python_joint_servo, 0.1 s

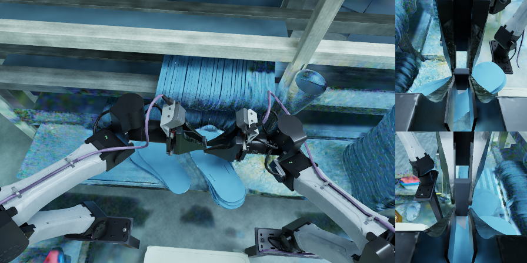R joints 30 65 38 29 -61 2, 196 -26 279, -2 100 1, 100 2 -2, 17. L joints -38 68 50 11 52 3, 196 -6 301, 1 -100 -7, -100 -2 3, 16. Camera -93 1 858, 50 1 -87, 7 -100 3
right.servo_j([0.516, 1.142, 0.661, 0.501, -1.069, 0.038])
right.gripper.move(0.017)
left.servo_j([-0.656, 1.180, 0.869, 0.193, 0.899, 0.060])
left.gripper.move(0.016)

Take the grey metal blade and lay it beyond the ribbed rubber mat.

right.servo_j([0.519, 1.141, 0.656, 0.488, -1.053, 0.022])
right.gripper.move(0.000)
left.servo_j([-0.654, 1.177, 0.881, 0.206, 0.900, 0.054])
left.gripper.move(0.000)
